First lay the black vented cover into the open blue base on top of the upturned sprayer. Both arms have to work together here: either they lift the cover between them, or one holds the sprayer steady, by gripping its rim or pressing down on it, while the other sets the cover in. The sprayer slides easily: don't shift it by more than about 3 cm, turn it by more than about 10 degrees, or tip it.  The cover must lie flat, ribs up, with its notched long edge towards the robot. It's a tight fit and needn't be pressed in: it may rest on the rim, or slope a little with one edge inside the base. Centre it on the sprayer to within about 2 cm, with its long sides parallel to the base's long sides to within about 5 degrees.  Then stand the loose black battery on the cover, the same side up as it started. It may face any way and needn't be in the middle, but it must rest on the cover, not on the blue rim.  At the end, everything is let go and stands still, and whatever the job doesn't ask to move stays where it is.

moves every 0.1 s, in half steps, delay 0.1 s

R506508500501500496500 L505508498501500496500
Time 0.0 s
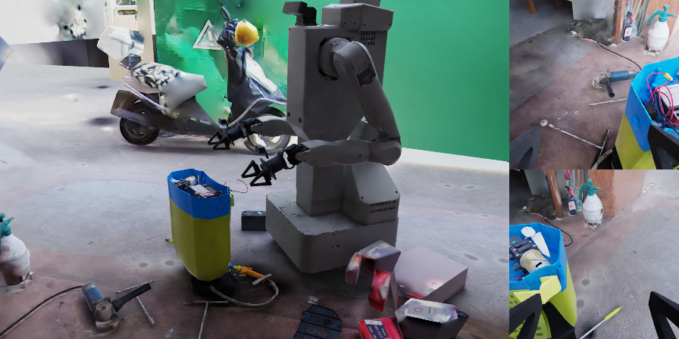C520 R446659765413536466464502593089e598648815 L492659650414538466464502593089e638647712

R514520503502500490500 L506508496501500496500
R528542504504500482500 L519526490503500491500
R542560507505500474500 L531544486507502486500
R535546504503500480500 L523534489506502489500e516494478
R533542504502500482500e509492516 L524532487505500487500
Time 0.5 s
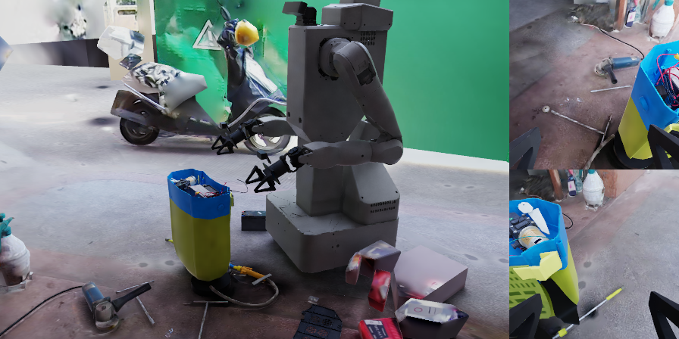C520 R451667766418547467464504593089e600647816 L497666647417546467464501593089e640646711

R537550503504498478500e508492520 L528542487506502483500
R541556504507498475500 L533548486506502483500
R541556509507498475500 L537554482507500481500
R541556509505498474500 L538556484509502480500
R541558509505498474500 L533552485509502482500
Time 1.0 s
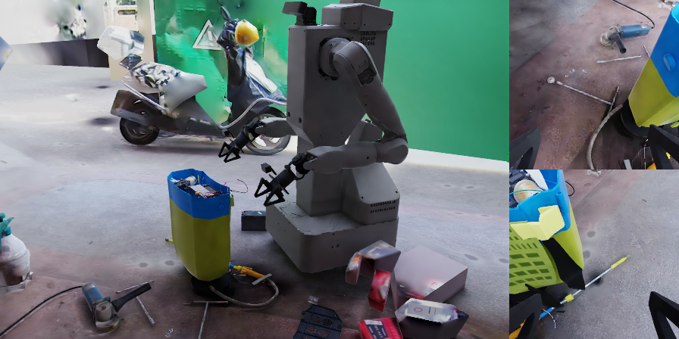C520 R460678767429562468464507593089e602645818 L506679643426561470464501593089e644645707

R542558507505500474500 L533550480506502483500
R542558507505498474500 L532552482507500481500
R541558504505498474500e498498518 L534552483507500481500
R540558506505498474500e494498523 L532550482506502483500e509498465
R541558509505496474500 L532552482509502482500e509496459
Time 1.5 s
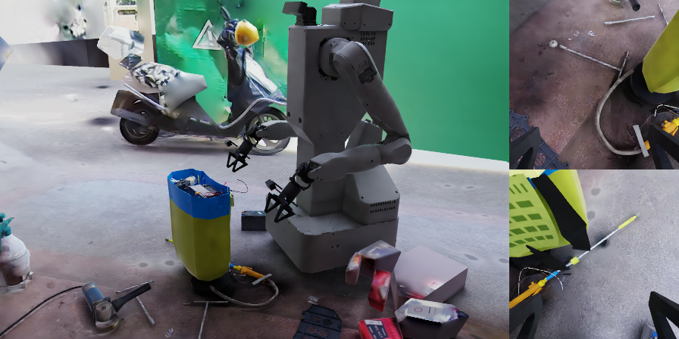C520 R470692767445577469465512593089e603644819 L516694639438575475464501593089e646644702

R538556512506498477500 L534554478507502481500
R539556510506498477500 L532552478507502481500
R540556506505498474500 L530552481509502482500
R543562510506492472500e416484646 L530550481509500482500
R542566524510492472500e413482632 L528548476506500483500
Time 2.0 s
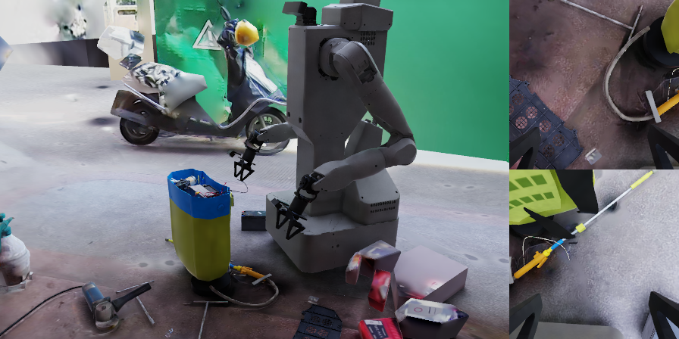C520 R480703767460587470466517593089e599644829 L528710635454587482464500593089e648643694

R545570523511494470500e415482614 L525550477506502483500e496498452
R546568521511494470500e421484592 L525550479506502483500e497498445
R534552519508494477500e437488566 L529550474505502481500
R512532519506496489500 L526548476506502483500
R501516515504498495500 L520544482507502486500
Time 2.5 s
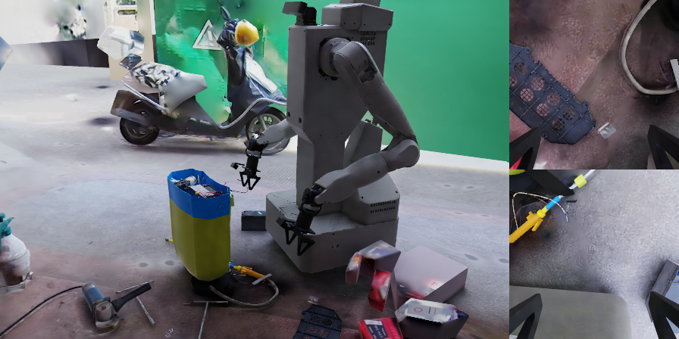C520 R489716770480594474466518592089e584641848 L538724629470594487464501593089e648642684

R504510501e469492527 L509526486503502491500e504480420
R503504499e460488539 L509518476499502491500
R495500507 L507516475501502492500
R483500517 L500516487502502494500e493488450
R492500505e464488529 L500514494502504494500
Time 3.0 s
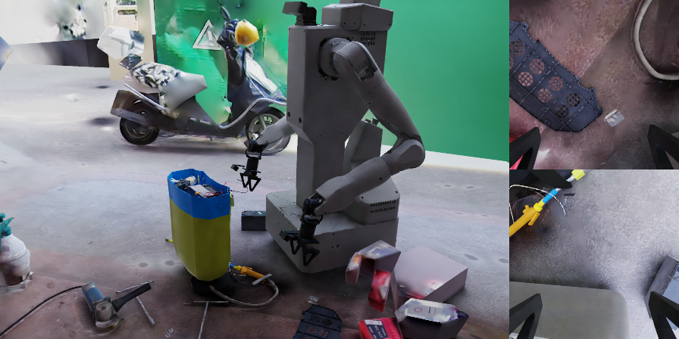C520 R490717771482595474466519592089e578639854 L544732628479598492464500593089e648639670

Re456484537 L499508485
R497500508 L495506490501500498500
R484498515 L490500498e495490466
R492498504e460486528 L490500498e495488462
Re451482535 L493500489500502500500
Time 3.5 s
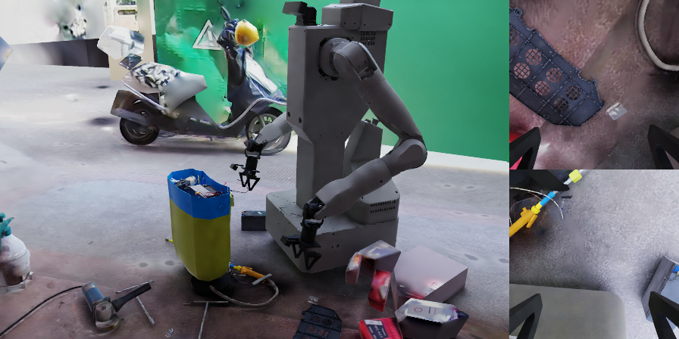C520 R489717771482595474466518592089e572636860 L546736627484598494464500593089e648637664

R497500508 L495504485499502497500
R481498516 L492504493
R488498504e473492516 L488498498e494490470
Re476492513 L489496502e498488471
R498500506 L489492494
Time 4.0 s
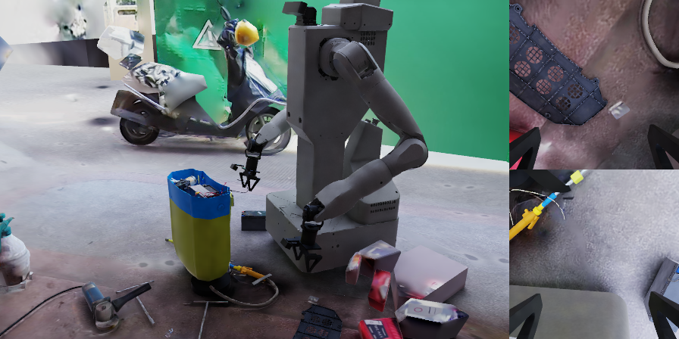C520 R490718770482595474466519592089e566634864 L547738627486599495465500594089e647635659

R488498510 L486490486
R496500505 L486494497
L485494499
R499502504 L485494499
L485494499
L485494499
L487494500
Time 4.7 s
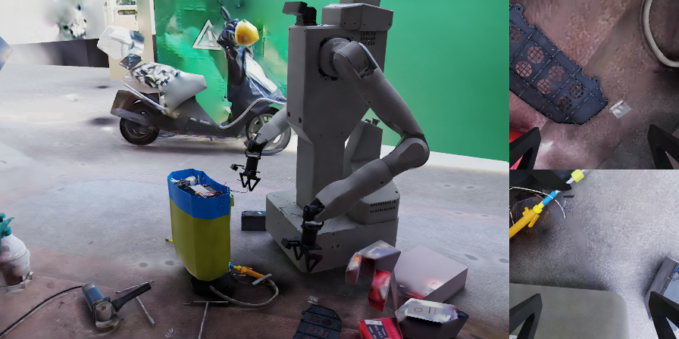C520 R490717770482595474466519592089e564633865 L547737625486599494465500594089e647634657

L489496500
L496498500
hold
L496498500
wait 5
L504508495501496503500
L507516488503492503500
L518536475502484505500e500496489
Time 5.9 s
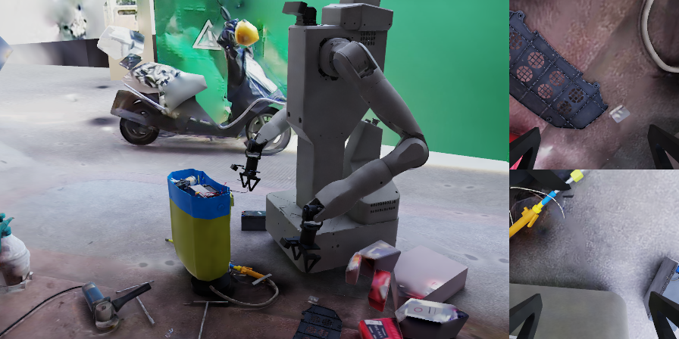C520 R490718770482595474466518592089e564633865 L546738624484598494464500593089e647634657

L523550461503478510500e497496490
L521534467500486506500
L521534465500484506500
L518542464502478511500e491506501
L521546467503478510500e489506500
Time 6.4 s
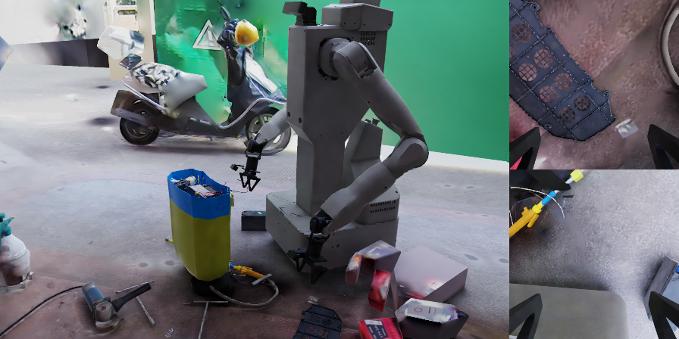C520 R490718771482595474466518592089e564633865 L549747617476597492451495587089e646635657

L528550464502480507500
L524552458500478511500
L516546463500478511500
L519548466501478509500
L522554463500476511500
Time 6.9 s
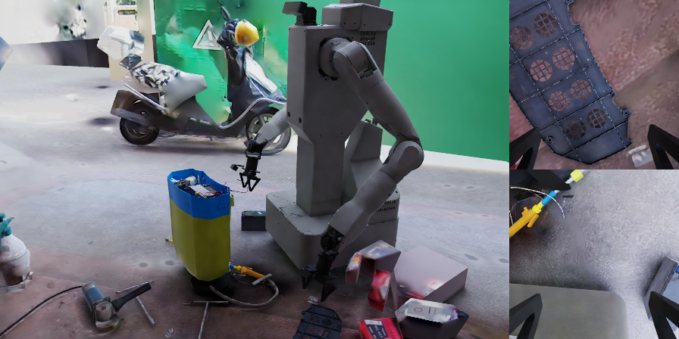C520 R490718771482595474466518592089e564633865 L556759607471595487436490576089e642638659

L515544465498478510500
L519546466499476508500
L518550464500474513500
L512544468498478510500
L516546468499478508500
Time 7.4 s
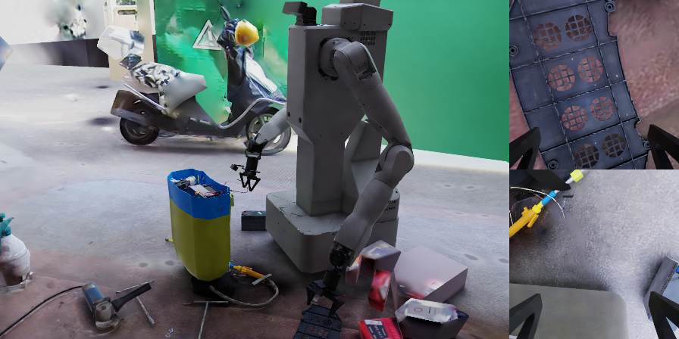C520 R490718771482595474466518592089e564633865 L561771598465591479423485562089e634643663

L518546464498478510500
L513544464497478509500
L510536472497482508500
L508530479500484506500
L506524485500488506500
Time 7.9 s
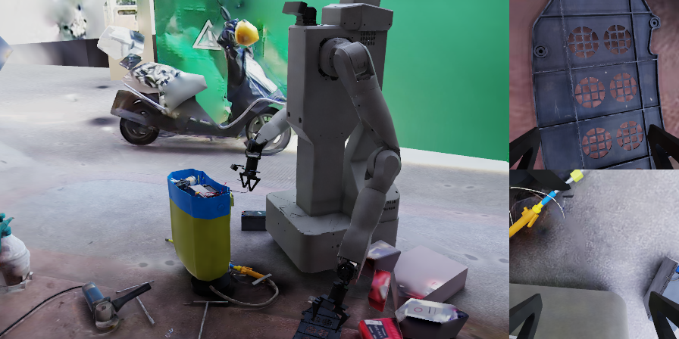C520 R490718771482595474466518592089e564633865 L565781590463588471415480549089e622648663

L504518484498490506500
L502514488499492504500
L503512491499492502500
L503512492499492502500
L503512491500494504500
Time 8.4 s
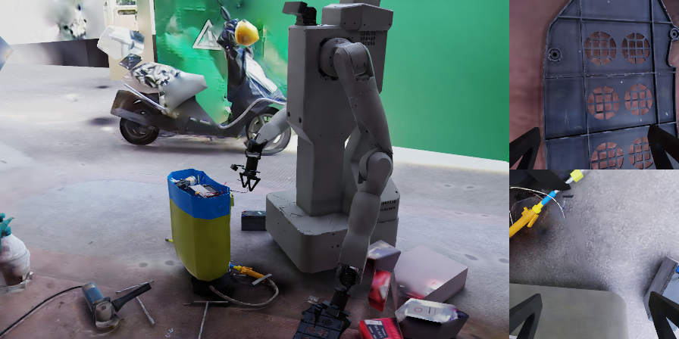C520 R490718771482595474466518592089e564633865 L566785587462587467413479543089e615649663

L503512492500494504500
L501508492499494502500
L497504497
hold
hold
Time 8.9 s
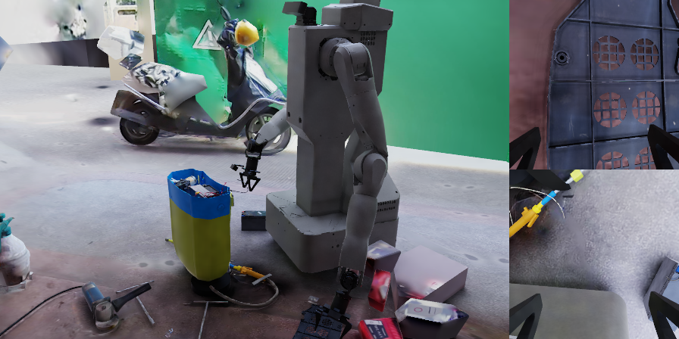C520 R490718771482595474466518592089e564633865 L566787585462586465412477541089e609650661

hold
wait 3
L504508500
L508516496503498499500
L503522497
L489518496
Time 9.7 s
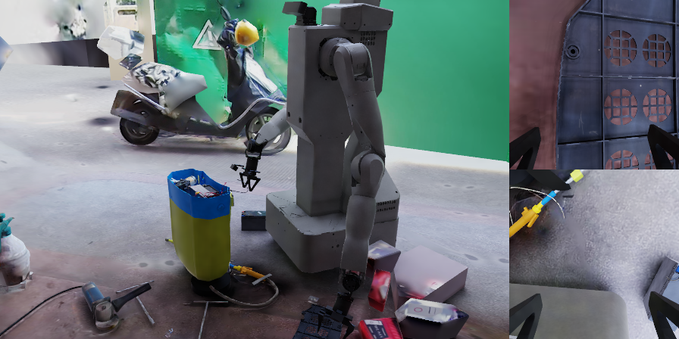C520 R490718771482595474466518592089e564633865 L570789585463586466411477538089e606650660

L474510501
L469502508
L466498522499496502500
L485504539503492499500
L495510554507492498500
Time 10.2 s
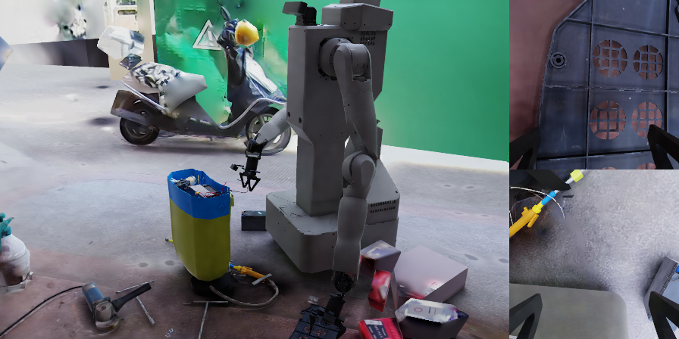C520 R490718771482595474466518592089e564633865 L561790586462585464410476537089e598651660

L494510556508492496500
L486506548507492498500
L483508553507492498500
L479506552506492500500
L476506553506492500500
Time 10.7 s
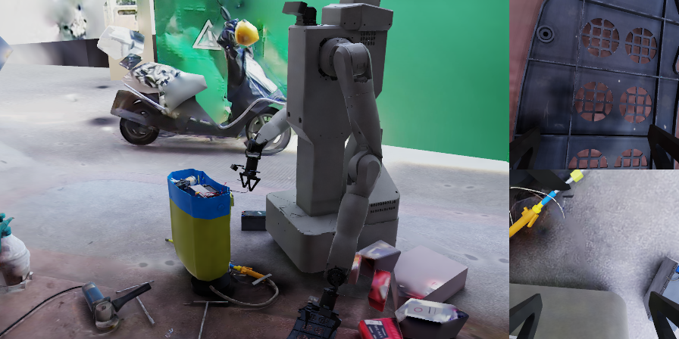C520 R490718771482595474466518592089e564633865 L558790594467587463407477528089e605653668

L478506554508492503500
L477504551509490505500
L476502549508492507500
L478504549509492505500
L479504546509492505500
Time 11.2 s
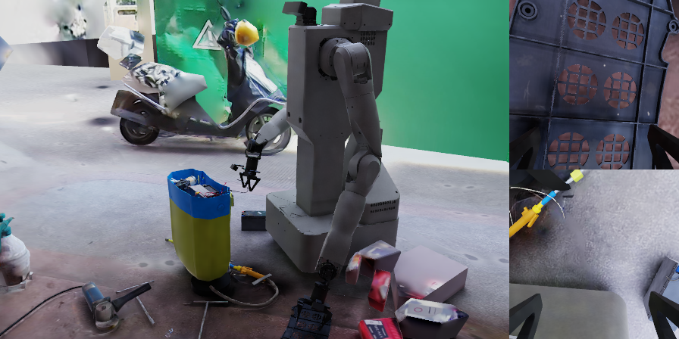C520 R490718771482595474466518592089e564633865 L551790604466587464406471520089e607654676

L476504547508492507500
L476502547508492507500
L476504547509492505500
L492494533506496502500
L508482520
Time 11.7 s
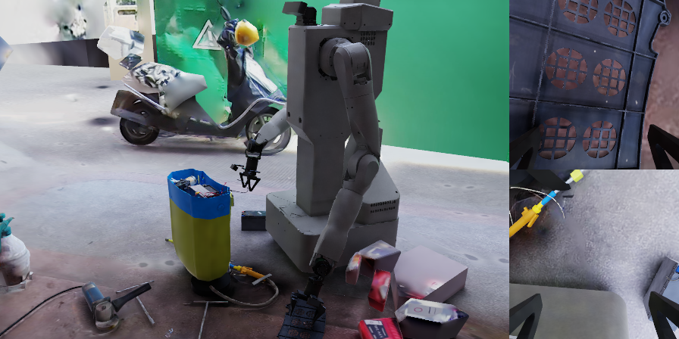C520 R490718771482595474466518592089e564633865 L545789611464586465407465511089e607655681

L499480515499500487500
L479482511497498473500e489504524
L446488512495500468500
L405488514494502470500
L394490510494502470500
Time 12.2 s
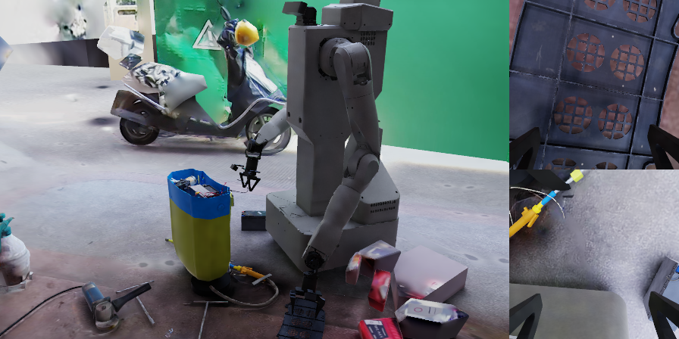C520 R490718771482595474466518592089e564633865 L546787615484592464401487509089e606656686

L411492504495502473500
L442496500496502482500
L460498498495500483500
L478502502497500480500
L479504505499500480500
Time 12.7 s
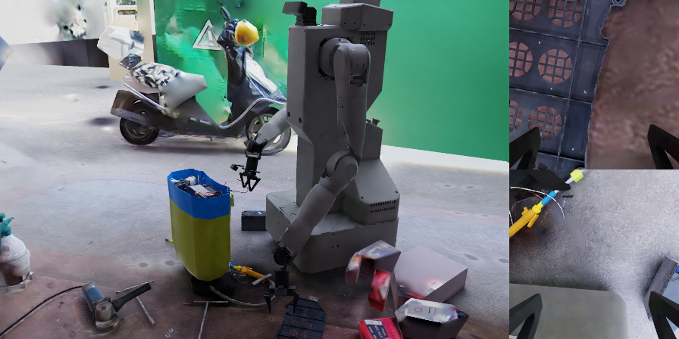C520 R490718771482595474466518592089e564633865 L528786616502592460401507510089e585656684

L466500507499502487500
L463496501497502490500
L473494499
L482496498498500495500
L487498500498500493500
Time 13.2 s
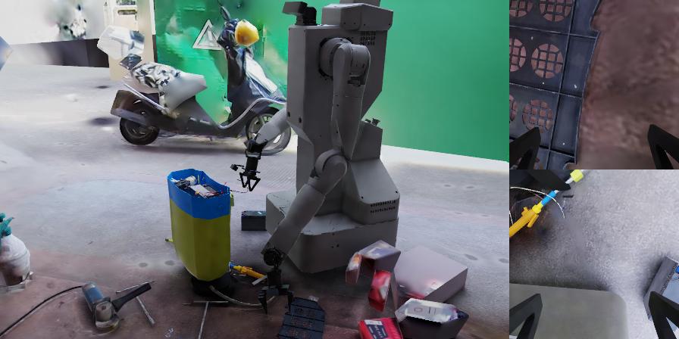C520 R490718771482595474466518592089e564633865 L523786617511590459402517511089e574654682

L489500500499500491500
L482498502499502491500
L489500502498502493500
L484496498
L489496496
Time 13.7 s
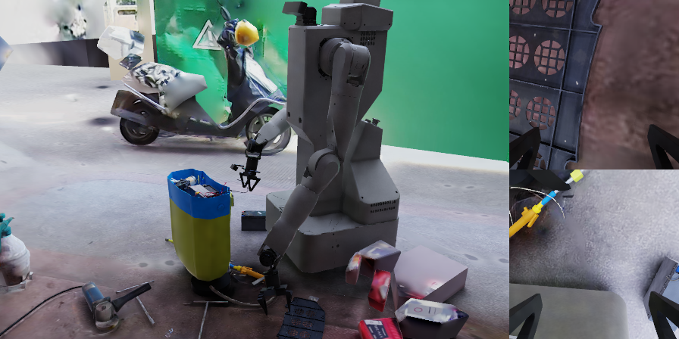C520 R490718771482595474466518592089e564633865 L523787619518589459403524510089e567652680

L497498497
hold
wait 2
L507498494500504500500
L510500491502508501500
L507500492502506501500
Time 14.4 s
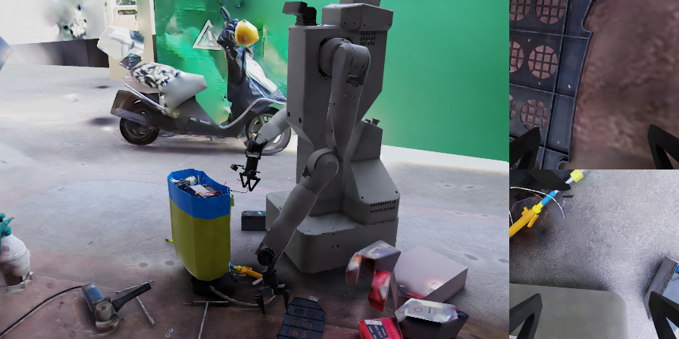C520 R490718771482595474466518592089e564633865 L520786618516589458403523512089e567652680

L519502488503506499500
L521502489503508497500
L518504492501506498500
L512502490501506498500
L510502489503508499500
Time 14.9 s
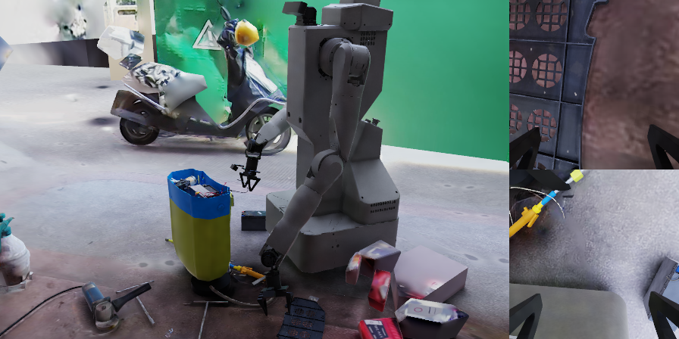C520 R490718771482595474466518592089e564633865 L524787616514590459404523517089e571653679

L510502491503508499500
L516502487503506499500
L519504490503508499500
L514504490503508499500
L514504490501506498500
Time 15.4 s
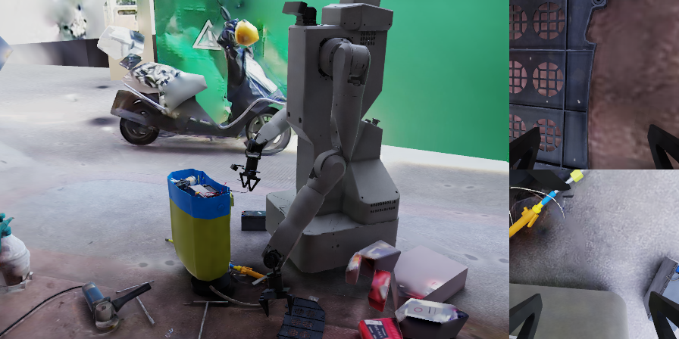C520 R490718771482595474466518592089e564633865 L525787614511591460405522524089e573653677

L512504490503508499500
L510504491502508501500
L515504488501506498500
L519506488501506498500
L514506492503506499500
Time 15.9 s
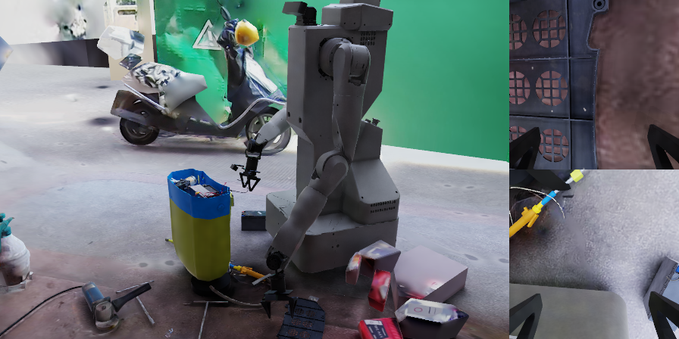C520 R490718771482595474466518592089e564633865 L526788612509591460407521530089e575653676

L514506490503508499500
L516506491503508499500
L514506490501506498500
L517506489501506496500
L512508490503508499500
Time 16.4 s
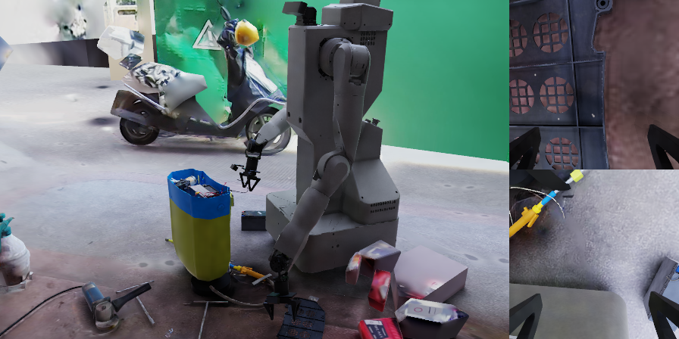C520 R490718771482595474466518592089e564633865 L529789610507592462409521535089e577653674

L510506489503508499500
L510504491
L503504492
L495504496
L491502497
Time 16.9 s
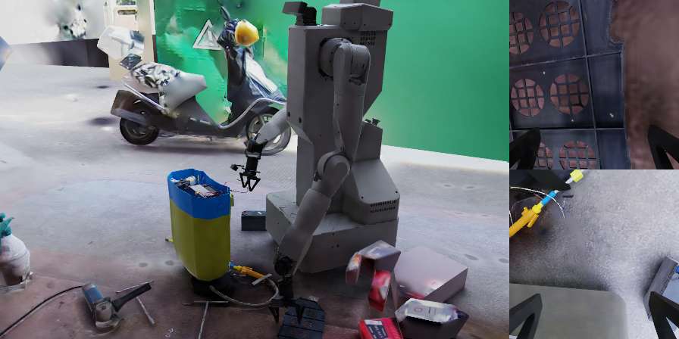C520 R490718771482595474466518592089e564633865 L533792609507593463411522539089e576653672

L492502497
L496502499
L497502501
L497504501
L496504500
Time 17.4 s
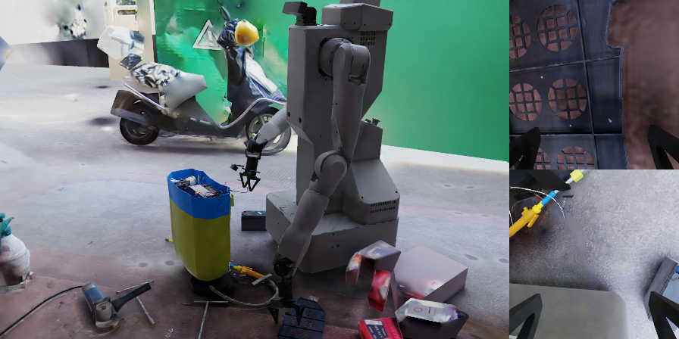C520 R490718771482595474466518592089e564633865 L533792609507592463411522539089e573652671

L500500500
L500500500500500500500
L518504502500498494500
L504500501
hold
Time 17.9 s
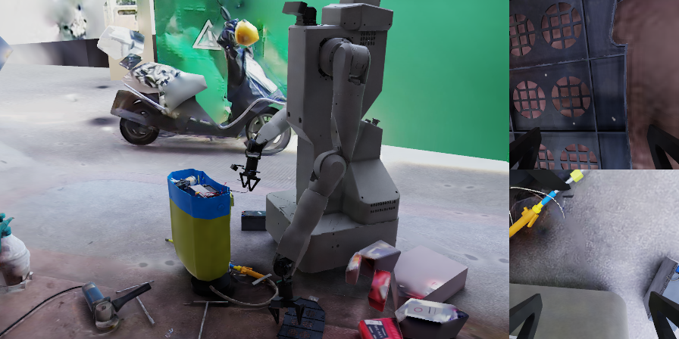C520 R490718771482595474466518592089e564633865 L533792609509592462411524538088e573652671

hold
hold
L508498503
L514498507
L523500513
L540504519
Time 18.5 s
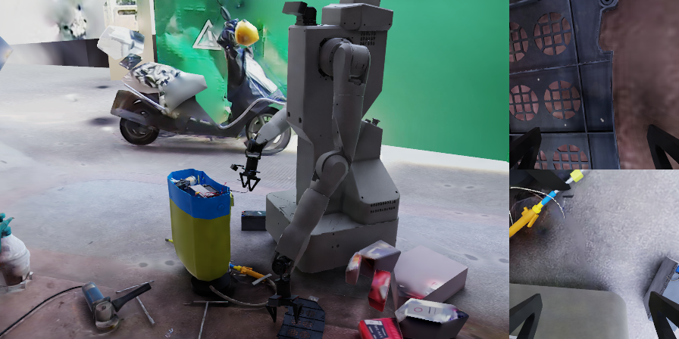C520 R490718771482595474466518592089e564633865 L531791609506592462411522539088e576653673

L547506522
L546506519
L541504517
L536502513
L536500513
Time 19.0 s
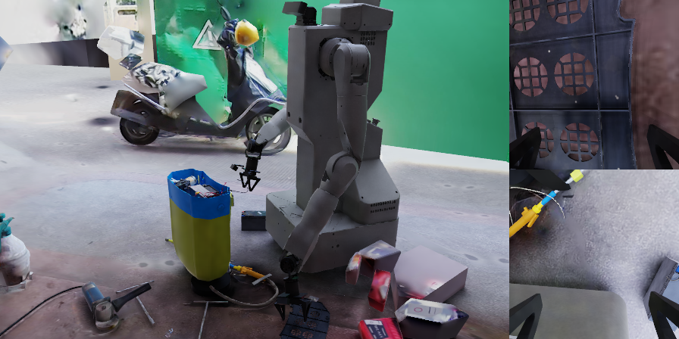C520 R490718771482595474466518592089e564633865 L540792614508592462411523539088e587655676

L539500515
L541502515
L542504513
L540502513
L540500513
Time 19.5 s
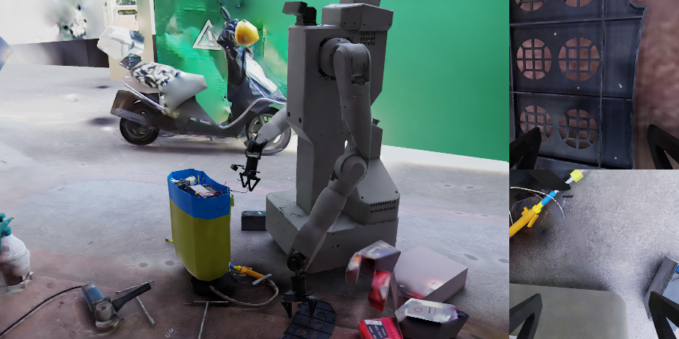C520 R490718771482595474466518592089e564633865 L547792617507592462411523539088e595656679

L540500513
L542502513
L542502513
L541502511
L539500510
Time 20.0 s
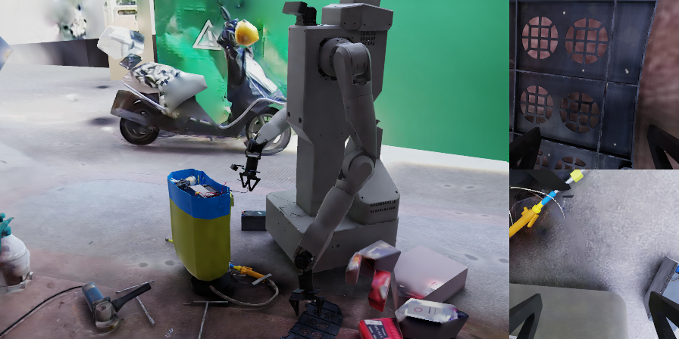C520 R490718771482595474466518592089e564633865 L555792621508592463411523539088e603656682

L540500508
L533498510
L526498510
L514480503
L502464494501498503500
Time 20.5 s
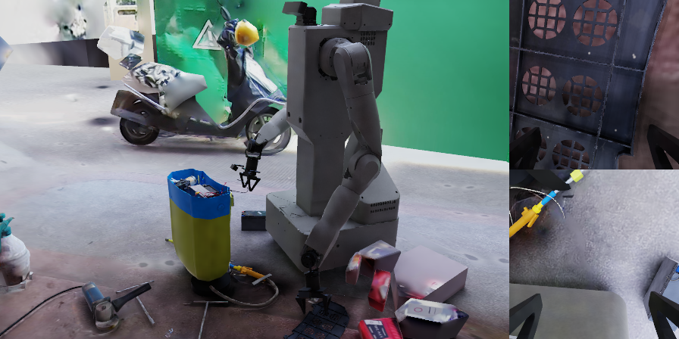C520 R490718771482595474466518592089e564633865 L561791623508592463411524539088e610655684

L505474463501498513500
L515492435501498522500
L524498434499498515500
L526496429499496515500
L515500431502498522500
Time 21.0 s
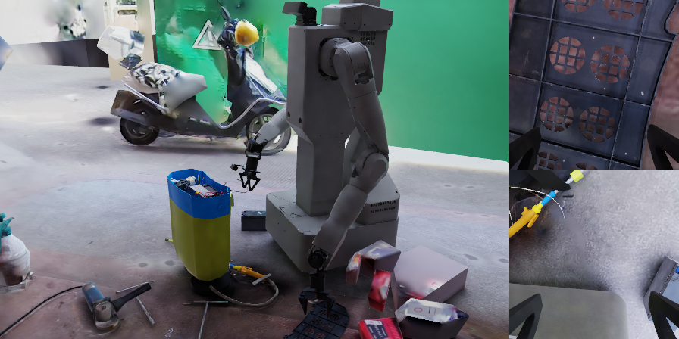C520 R490718771482595474466518592089e564633865 L561787613496593464408511538088e616654680

L510500444502498518500
L516500438499496515500e490498475
L513498430499496521500e483498472
L501498439499496519500
L502498448499496515500
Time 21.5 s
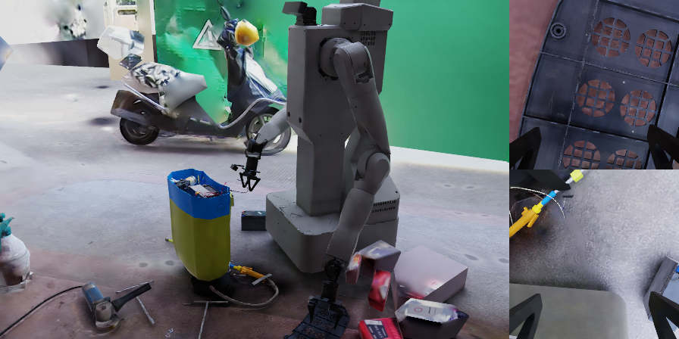C520 R490718771482595474466518592089e564633865 L565788600480592466407493536088e616652673

L502498454500496513500
L504498461500498511500
L504498465499498508500
L503496469499498508500
L500498477500498506500
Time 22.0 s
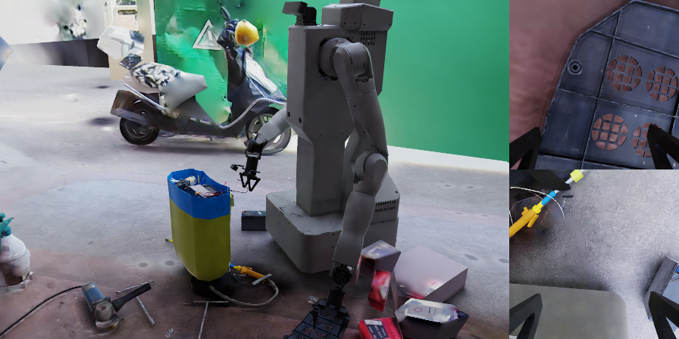C520 R490718771482595474466518592089e564633865 L566788591472589465407484534088e612652667

L499498478500498504500
L499498480500498504500
L498496478498498506500
L499496478498498506500
L501498485
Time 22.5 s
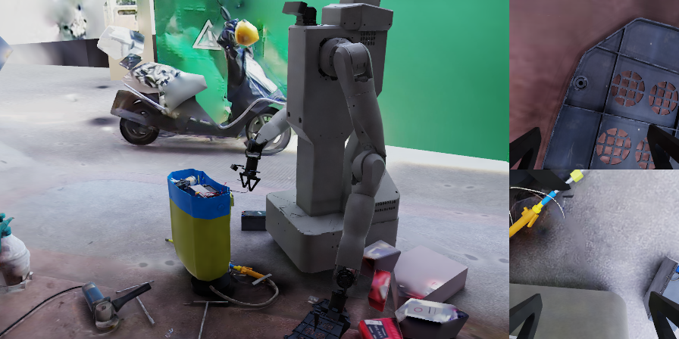C520 R490718771482595474466518592089e564633865 L567788587468588465408480534088e609651664

L499498491
L498498493
L497498497
L497498497
L500498496
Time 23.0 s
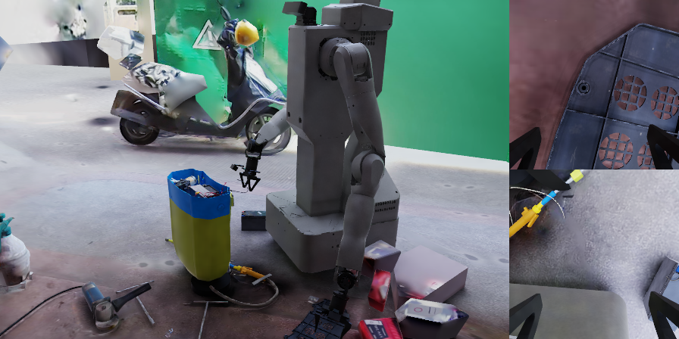C520 R490718771482595474466518592089e564633865 L567788586467588465408479533088e607651663

hold
L499498497
L497498497
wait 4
L499498497
hold
hold
hold
L499504502503510499500
L496506505505520498500
L493508502506528496500
L489508500506532496500
L491510495503520497500
L493512491500506500500
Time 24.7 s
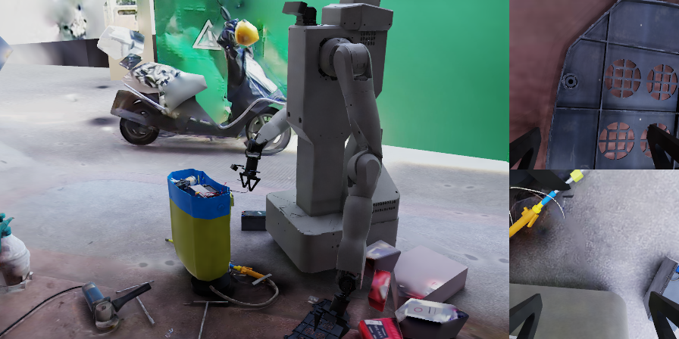C520 R490718771482595474466518592089e564633865 L566790588463590476416478549088e601650658

L489510496
L483506506
L467502514502504501500
L461502520502508501500
L471506528501508498500
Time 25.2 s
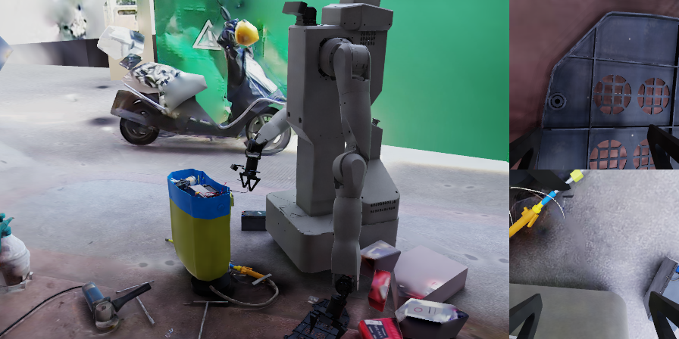C520 R490718771482595474466518592089e564633865 L561791586461589476417478551088e588648654

L473508533501508498500
L468508540503510497500
L462506539505510498500
L455502537502510501500
L462502535502508501500
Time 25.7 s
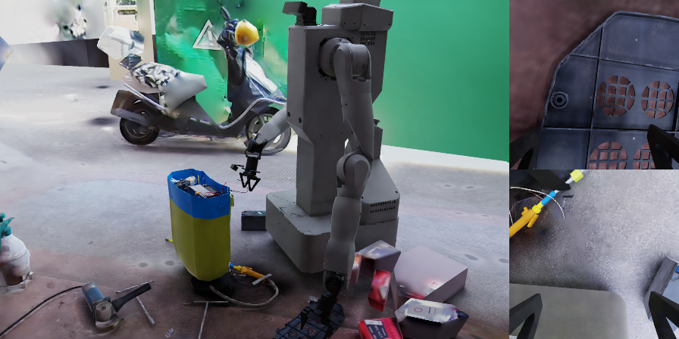C520 R490718771482595474466518592089e564633865 L553791592461590479420479556088e593650658

L463504537503508499500
L470506542503508497500
L467504543503508499500
L466504545503508499500
L470506547503510499500
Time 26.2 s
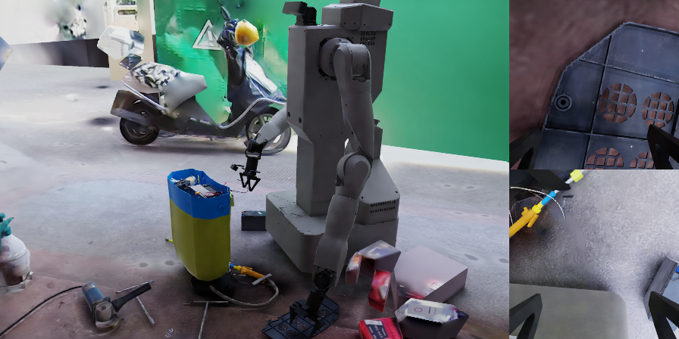C520 R490718771482595474466518592089e564633865 L543791599460590482424478561088e594651661

L470506547503510499500
L472504547503508499500
L475504546503508499500
L475504550503508499500
L477504551501508498500
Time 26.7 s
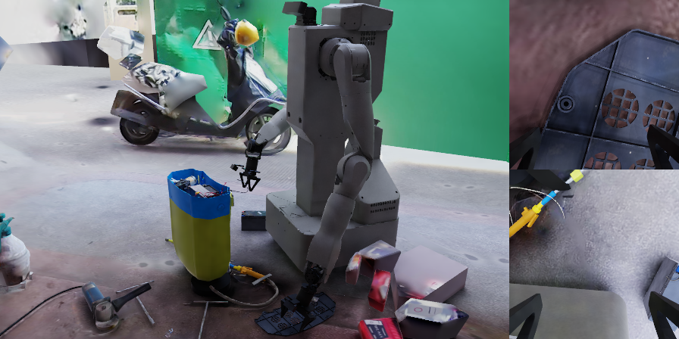C520 R490718771482595474466518592089e564633865 L535791608459590485428478566088e595652665

L479504552503508499500
L480506554503510497500
L483506553503510497500
L479504550503508499500
L483504553503508499500
